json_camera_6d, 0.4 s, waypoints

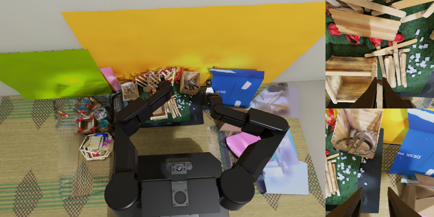R 254 -77 1108, -4 -26 97, 99 -13 1, 34. L 16 -80 1217, 4 29 96, 99 -17 1, 8. Camera 1240, 0 -35 -94
{"right": {"position": [0.254, -0.077, 1.108], "rotation": [-0.125, -0.957, -0.261, 0.991, -0.131, 0.007], "gripper": 0.034}, "left": {"position": [0.016, -0.080, 1.217], "rotation": [-0.166, -0.943, 0.288, 0.985, -0.170, 0.012], "gripper": 0.008}}

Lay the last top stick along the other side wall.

{"right": {"position": [0.254, -0.077, 1.108], "rotation": [-0.125, -0.957, -0.261, 0.991, -0.131, 0.007], "gripper": 0.033}, "left": {"position": [0.014, -0.062, 1.224], "rotation": [-0.142, -0.943, 0.301, 0.989, -0.151, -0.005], "gripper": 0.005}}
